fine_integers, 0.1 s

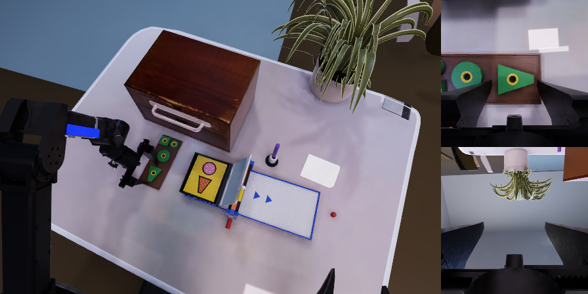R 243 -268 308, 98 2 -18, -2 100 4, 90. L 368 295 18, -2 -44 -90, -100 5 0, 71. Camera 225 -25 803, 36 14 -92, 32 -95 -2
24324,-26759,30799,139,17507,467,9000,36814,29494,1809,19107,-20137,4485,7129

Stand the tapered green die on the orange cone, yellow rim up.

24325,-26755,30793,141,17509,472,9000,36793,29485,1706,19213,-20045,4377,6242
